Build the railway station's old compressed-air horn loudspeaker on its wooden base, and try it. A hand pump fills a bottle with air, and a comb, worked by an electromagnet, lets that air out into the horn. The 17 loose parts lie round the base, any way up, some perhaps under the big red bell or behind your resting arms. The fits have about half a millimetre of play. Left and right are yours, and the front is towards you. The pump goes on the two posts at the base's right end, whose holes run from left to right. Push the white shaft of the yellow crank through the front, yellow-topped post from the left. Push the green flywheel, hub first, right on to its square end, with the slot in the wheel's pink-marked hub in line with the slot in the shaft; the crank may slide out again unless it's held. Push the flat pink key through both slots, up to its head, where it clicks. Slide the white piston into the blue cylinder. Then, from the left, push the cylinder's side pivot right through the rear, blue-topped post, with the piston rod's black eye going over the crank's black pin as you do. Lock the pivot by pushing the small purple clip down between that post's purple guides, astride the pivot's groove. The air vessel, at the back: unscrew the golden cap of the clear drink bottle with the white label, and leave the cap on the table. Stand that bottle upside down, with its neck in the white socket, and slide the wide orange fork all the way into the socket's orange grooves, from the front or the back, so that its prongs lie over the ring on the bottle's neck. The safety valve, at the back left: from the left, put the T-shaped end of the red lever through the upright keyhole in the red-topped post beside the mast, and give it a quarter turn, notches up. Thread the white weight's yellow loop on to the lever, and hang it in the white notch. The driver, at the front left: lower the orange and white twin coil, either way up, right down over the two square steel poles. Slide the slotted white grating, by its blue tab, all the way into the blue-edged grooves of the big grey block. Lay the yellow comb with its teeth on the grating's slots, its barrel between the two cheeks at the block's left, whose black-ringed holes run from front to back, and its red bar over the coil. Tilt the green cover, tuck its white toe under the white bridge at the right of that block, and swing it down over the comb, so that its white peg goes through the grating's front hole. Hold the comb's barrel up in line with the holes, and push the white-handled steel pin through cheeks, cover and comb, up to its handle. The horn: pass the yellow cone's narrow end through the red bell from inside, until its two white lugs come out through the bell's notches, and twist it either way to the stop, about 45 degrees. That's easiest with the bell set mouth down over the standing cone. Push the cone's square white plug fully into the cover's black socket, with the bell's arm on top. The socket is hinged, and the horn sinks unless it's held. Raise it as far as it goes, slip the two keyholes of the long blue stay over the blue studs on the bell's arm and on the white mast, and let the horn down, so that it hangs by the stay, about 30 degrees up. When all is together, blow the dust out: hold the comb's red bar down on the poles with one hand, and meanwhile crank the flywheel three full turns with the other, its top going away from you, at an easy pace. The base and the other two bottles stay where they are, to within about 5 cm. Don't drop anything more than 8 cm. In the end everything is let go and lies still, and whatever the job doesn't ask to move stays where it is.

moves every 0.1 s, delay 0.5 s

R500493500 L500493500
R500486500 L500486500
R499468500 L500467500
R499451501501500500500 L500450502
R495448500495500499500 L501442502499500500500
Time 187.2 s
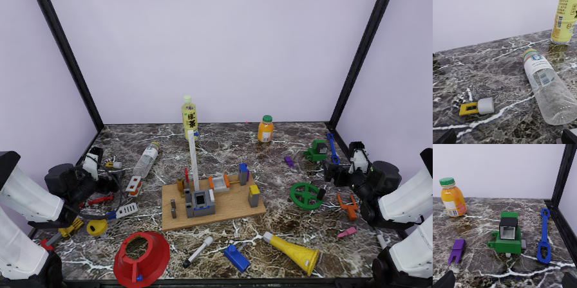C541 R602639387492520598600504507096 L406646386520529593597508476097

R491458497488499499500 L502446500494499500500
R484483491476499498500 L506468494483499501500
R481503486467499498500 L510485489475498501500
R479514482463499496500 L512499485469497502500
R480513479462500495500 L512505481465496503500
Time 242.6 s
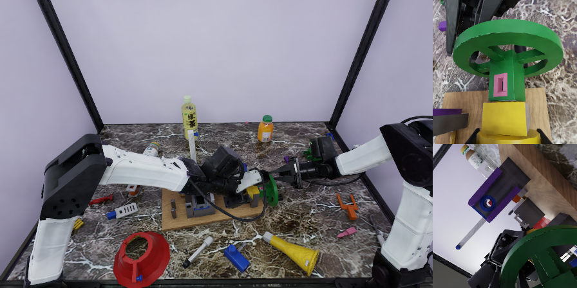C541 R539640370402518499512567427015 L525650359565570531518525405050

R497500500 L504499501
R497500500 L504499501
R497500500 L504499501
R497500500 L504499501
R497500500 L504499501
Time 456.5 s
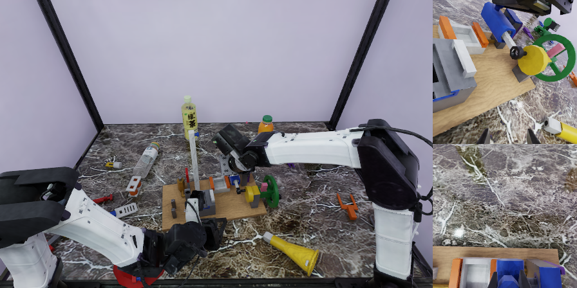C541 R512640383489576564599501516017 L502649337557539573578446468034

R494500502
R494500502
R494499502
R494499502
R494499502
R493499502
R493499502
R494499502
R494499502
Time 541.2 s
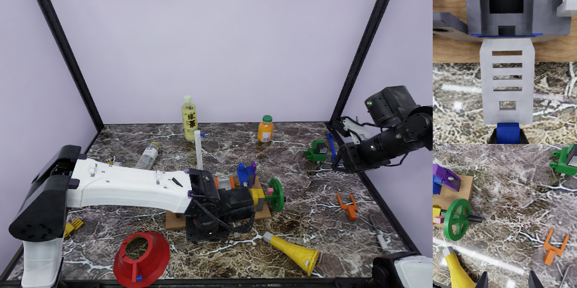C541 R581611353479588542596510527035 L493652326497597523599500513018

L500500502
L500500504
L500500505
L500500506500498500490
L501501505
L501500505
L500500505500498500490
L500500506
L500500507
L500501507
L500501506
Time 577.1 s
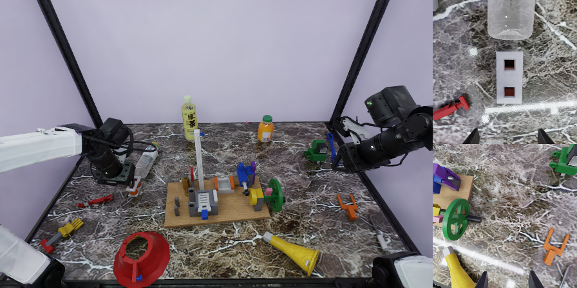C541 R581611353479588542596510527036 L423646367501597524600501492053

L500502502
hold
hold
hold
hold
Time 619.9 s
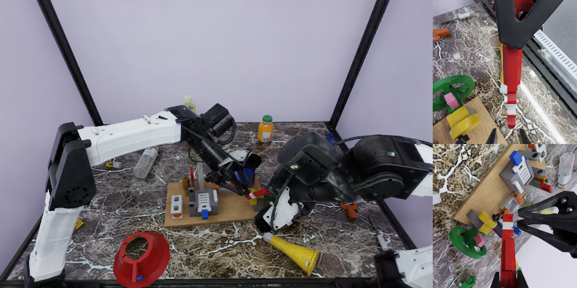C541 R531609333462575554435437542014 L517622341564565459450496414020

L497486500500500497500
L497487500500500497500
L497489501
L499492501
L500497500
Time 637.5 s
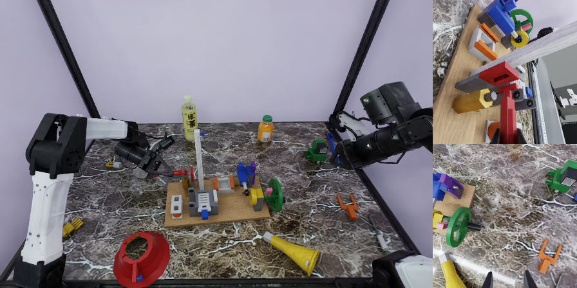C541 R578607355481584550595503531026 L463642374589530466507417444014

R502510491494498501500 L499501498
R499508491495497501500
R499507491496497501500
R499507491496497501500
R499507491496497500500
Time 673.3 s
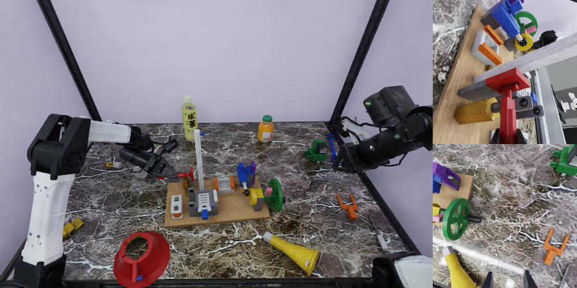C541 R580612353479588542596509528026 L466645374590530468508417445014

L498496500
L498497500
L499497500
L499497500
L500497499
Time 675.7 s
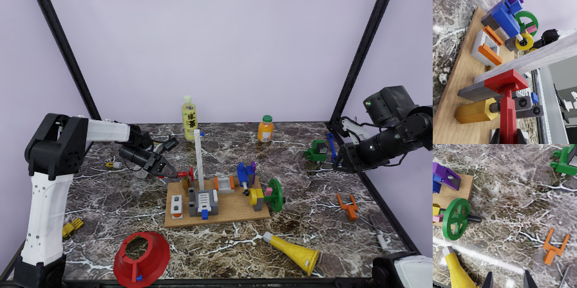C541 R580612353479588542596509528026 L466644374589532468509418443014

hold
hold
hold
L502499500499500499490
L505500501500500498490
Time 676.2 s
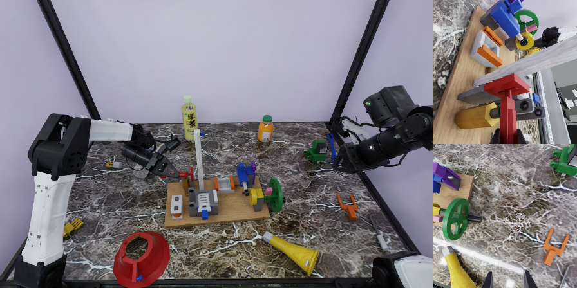C541 R580612353479588542596509528026 L468644374589532467508419442014

L505499501
L507499501501501499490
L508499502
L506499501
L505499501
L503499501
L503499501
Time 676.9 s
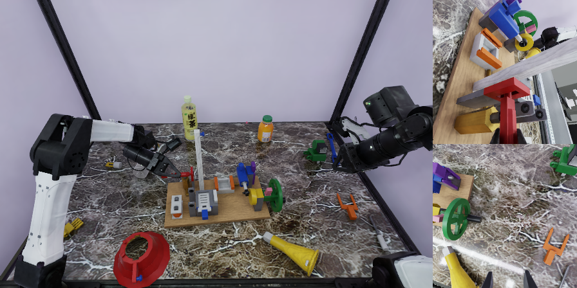C541 R580612353479588542596509528026 L469645374589531467506420441014

L503499501
L503499501
L503499501
L503499501
L503499501
L502499501
L502499501
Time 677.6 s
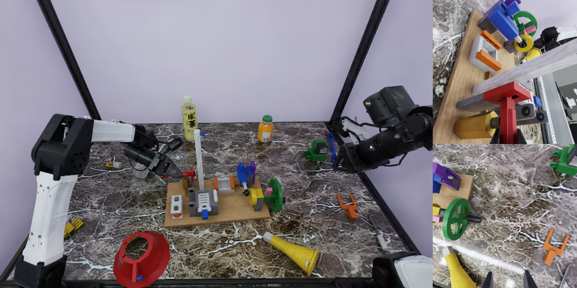C541 R580612353479588542596509528026 L470645375589531466505420440014

L502499501
L502500501
L502500500505501499490
L502500500507501500490
L502501501513500500490
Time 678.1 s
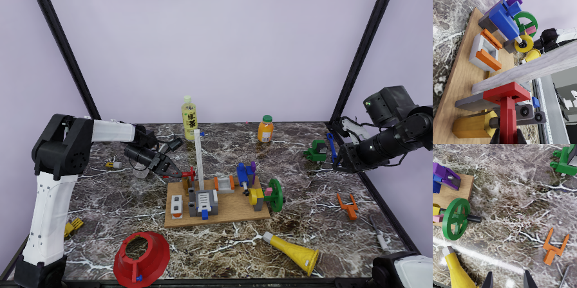C541 R580612353479588542596509528026 L470644375589531466506418443014

L502502501518499501490
L502502501524499502490
L502502501528499503490
L502501502530500505490
L501502502532500505490
L501502502532501505490
L501502502532501505490
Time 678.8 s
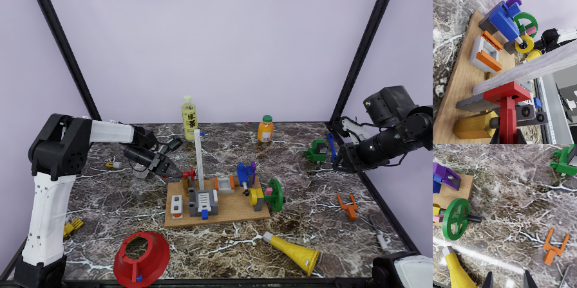C541 R580612353479588542596509528026 L470645374590531469506421439014

L501502502533501505490
L501502502533501505490
L501502502534501505490
L501502502533501505490
L501501503533501505490
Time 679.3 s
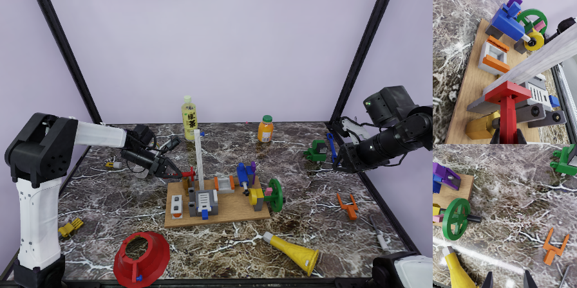C541 R580612353479588542596509528026 L470645375589540479510439422014

L501501502532501505490
L501501502532501505490
L501501502532500505490
L501501502532500505490
L501501502533501505490
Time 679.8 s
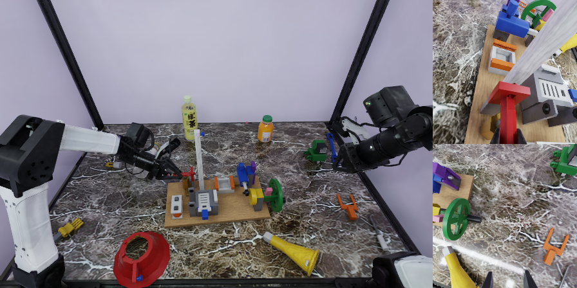C541 R580612353479588542596509528026 L470645375588547493511464407014

L501501502533501505490
L501501503533501505490
L501501502533501505490
L501501502533501505490
L500501502533500505490
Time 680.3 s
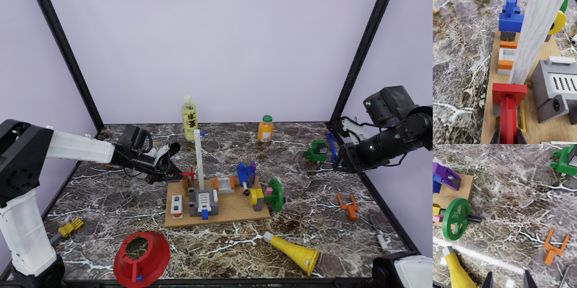C541 R580612353479588542596509528026 L470645375586551507513492401014

L500501502532500505490
L500501502531499505490
L500501502529499505490
L500501502525498505490
L500501501521498505490
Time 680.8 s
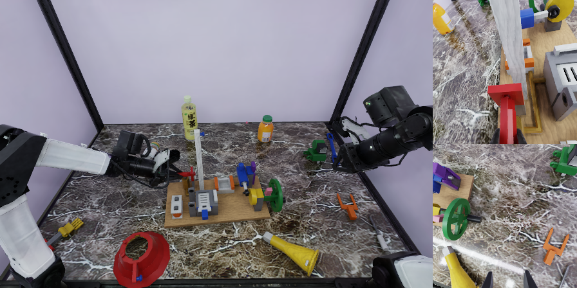C541 R580612353479588542596509528026 L470645376585549521511522403014

L500501501515497504490
L500501501512497504490
L500501501509497503490
L500501501508497503490
L500501501507497503490
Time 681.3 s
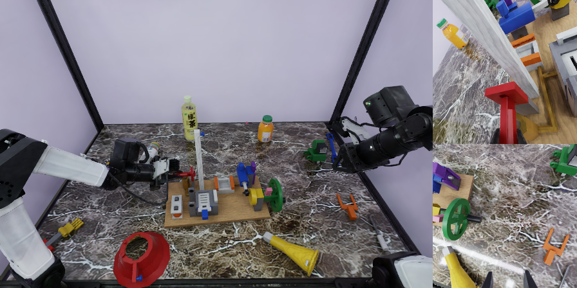C541 R580612353479588542596509528026 L470645376584544532509547412014

L500501501507497503490
L500501501507497503515
L500501500507497503515
L500501501507497503513
L491502508506494503500
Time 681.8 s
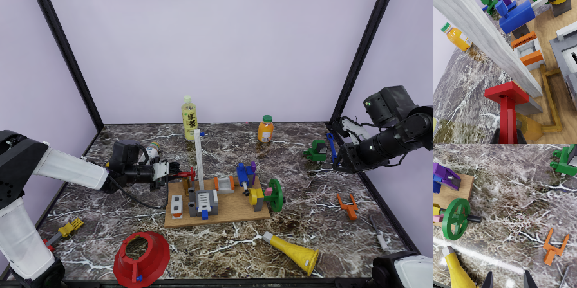C541 R580612353479588542596509528026 L470645376584542535509552415014

L486505509504493504500
L486505510503492504500
L488505508501493504500
L490505508500494503500
L492504507500495502500
L491501506499496501500
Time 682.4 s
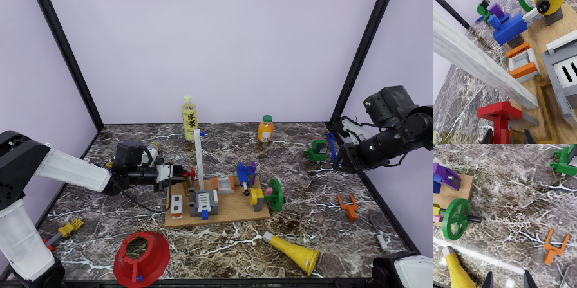C541 R580612353479588542596509528026 L474644374586540532505556417028

L491499503
L487494498
L484490493
L482489489
L485490487
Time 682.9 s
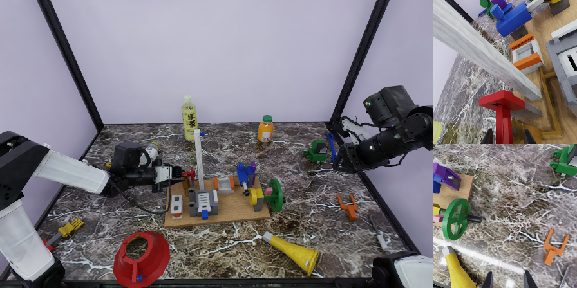C541 R580612353479588542596509528026 L471645375583542537507558419028

L489493486498504499500
L493496486497505499500
L496498487497505499500
L499499489497505499500
L499499489497505498500
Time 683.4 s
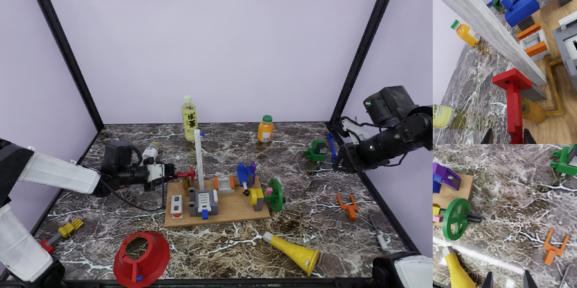C541 R580612353479588542596509528026 L464642376580542543511559420028

L498498489497505498500
L496496489498504498500
L498496490498504498500
L501497491498505498500
L503499492498505498500
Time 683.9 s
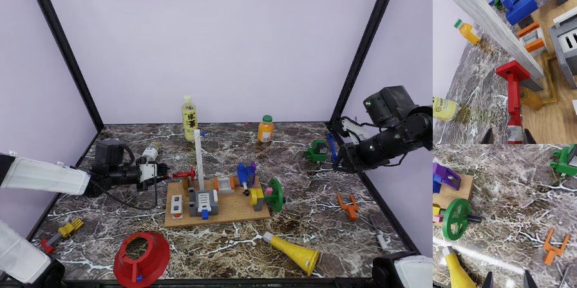C541 R580612353479588542596509528026 L460640374580543543511560420028

L504501492497505498500
L504500493498505498500
L504500493498504498500
L504500494498504498500
L503500496498502498500
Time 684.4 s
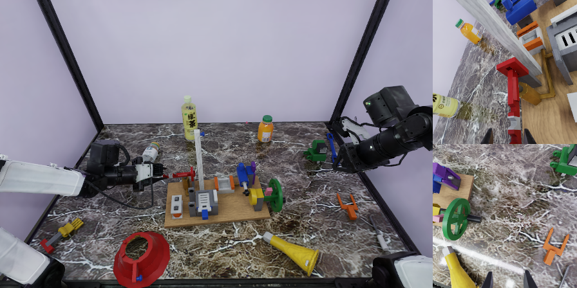C541 R580612353479588542596509528026 L458639373580543543511560421028

L502500498
hold
hold
hold
hold
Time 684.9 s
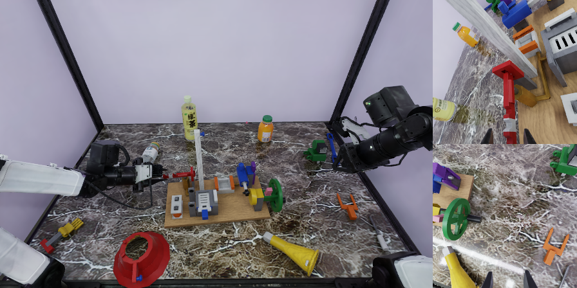C541 R580612353479588542596509528026 L459639371581542540509559420028

L498497502497498500519
L496492503495496500519
L491481506489492499513
L488467510486489498500
L485455514483485497500
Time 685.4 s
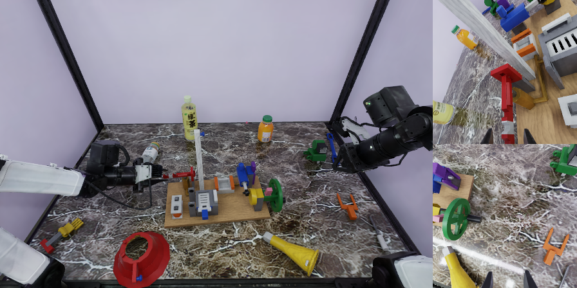C541 R580612353479588542596509528026 L459639371582542539508558419028

L483453514480483497500
L481460510475482498500
L479465509472481499500
L478472508472480499500
L477476506473479498500
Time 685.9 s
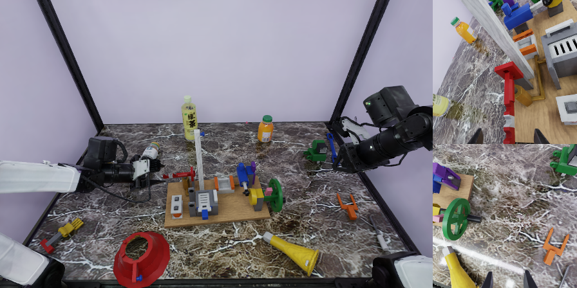C541 R580612353479588542596509528026 L457635372581544539514549414047

L476486506474478498500
L476492506476477497500
L476495508478476497500
L477497510480475497500
L477497512481475496500
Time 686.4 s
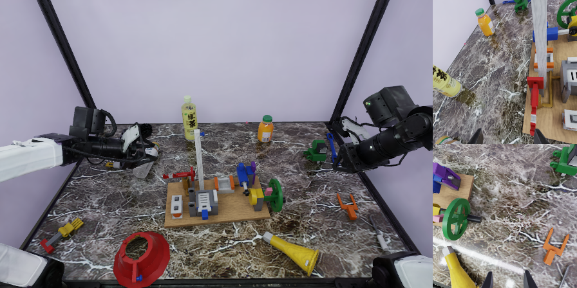C541 R580612353479588542596509528026 L452618377576550542533526409047

L477496514482474496500
L477496516482474496500
L477497516482474497500
L477499516482474497500
L476500515481474497500
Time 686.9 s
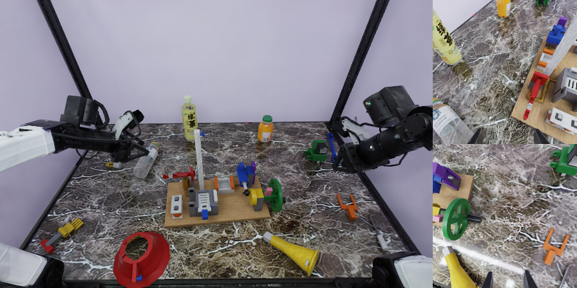C541 R580612353479588542596509528026 L444616379568559544555498416047

L476500515481474497500
L476500515481475497500
L477500513483476497500
L479501511484478498500
L481500509487481499500
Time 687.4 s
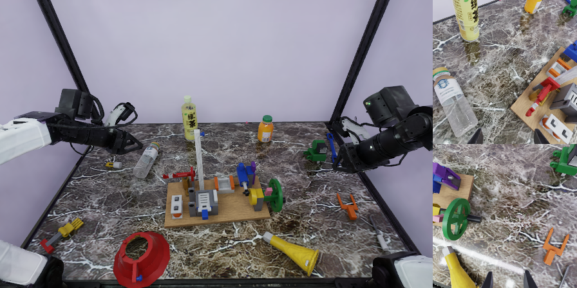C541 R580612353479588542596509528026 L437615383559565548575478437047

L486499508491486500500
L487499507493488501500
L487499507493488501500
L486498509492488501500
L485498510492487501500
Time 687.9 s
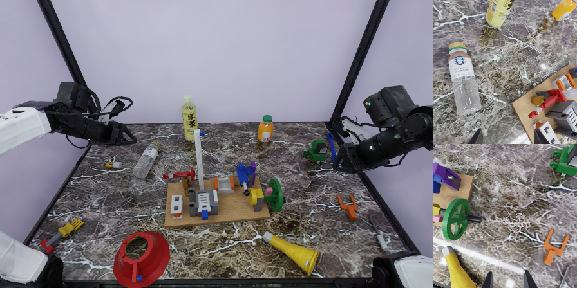C541 R580612353479588542596509528026 L430616387551572547586461467047

L487498509494490501500
L490499506496492502500
L492499504498495503500
L494498505500497503500
L494497505501498503500
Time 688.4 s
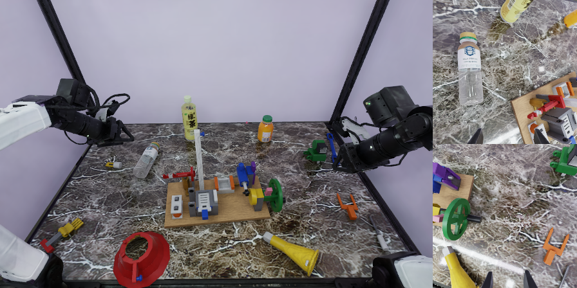C541 R580612353479588542596509528026 L428616388547576545588456481047

L494497506502498503500
L495497505502498503500
L496499504501499503500
L498499503
hold
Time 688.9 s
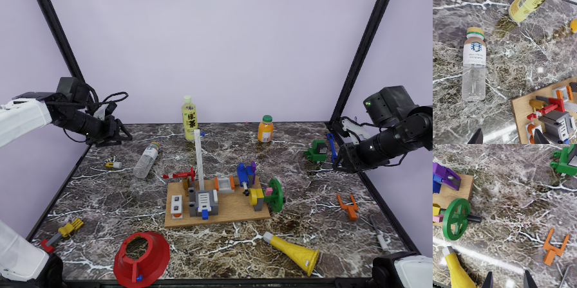C541 R580612353479588542596509528026 L426616388546577544588454489047

hold
L501501498
L501501498
hold
hold
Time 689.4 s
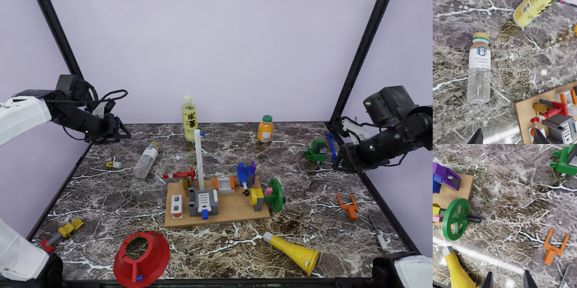C541 R580612353479588542596509528026 L425615390542578546590457490047

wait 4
L495501502495494498500
L490501505490488496500
L485500508485482495500
L480499511483477494500
L479500510481475494500
L478502507480474494500
L478503506479474494500
L478503506479474494500
L479504505479474494500
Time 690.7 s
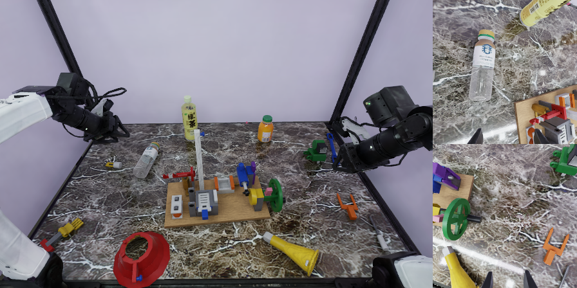C541 R580612353479588542596509528026 L423615391541581543589455501047

L479504504479474494500
L479504503478474494500
L479504502478474494500
L479507502478474494500
L480512500477474495500
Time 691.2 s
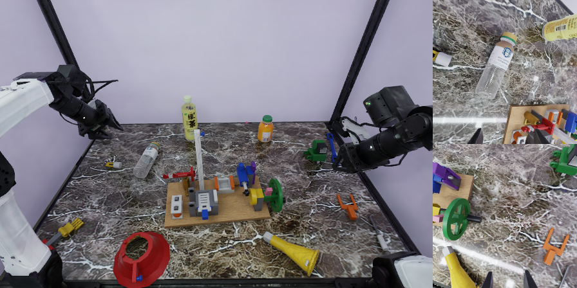C541 R580612353479588542596509528026 L416615396536586536581452534047

L480524499477474496500
L481534499476474498500
L481543498476474499500
L481545501478475501500
L485534501484480501500
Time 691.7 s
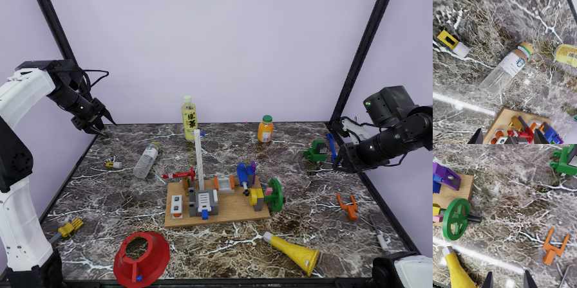C541 R580612353479588542596509528026 L409615401533590527565457563047

L484533502485480502500
L483534503485479502500
L485529503487482502500
L485533502486482502500
L486531501487484502500
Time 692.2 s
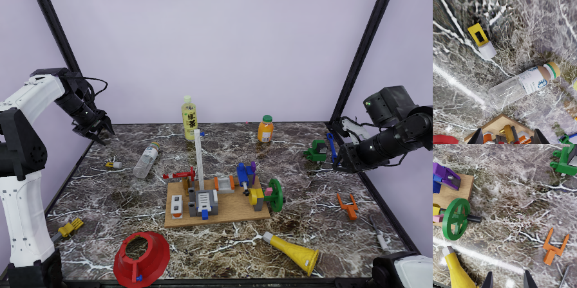C541 R580612353479588542596509528026 L403629402530595512544475586047

L487527503488484502500
L489520502491488502500
L492518499492490502500
L495515496493492502500
L496514497494493502500
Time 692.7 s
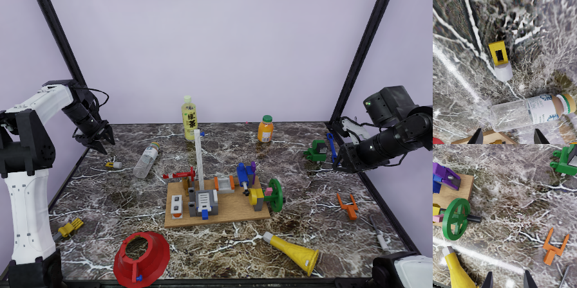C541 R580612353479588542596509528026 L399641403528596503527489596047

L496517497494494502500
L497519497494495502500
L497518496495495501500
L498517496495496501500
L499517495496497501500
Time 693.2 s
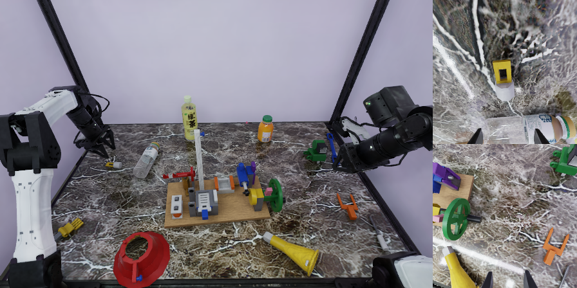C541 R580612353479588542596509528026 L397647405527596499517496598047

L499516497497497501500
L499514496496497501500
L499509497497497501500
L499506497497497501500
L499506497497497501500
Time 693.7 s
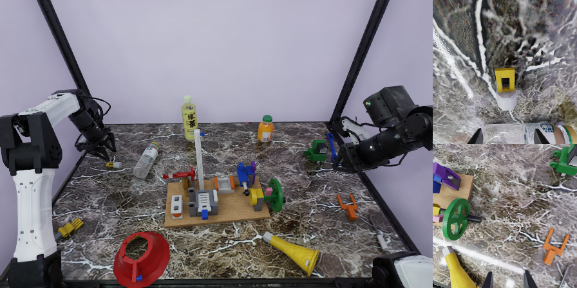C541 R580612353479588542596509528026 L397651405527596497515499599047

L499506496497498501500
L499506496497498501500
L499506496497498501500
L499505497497498501500
L500504498
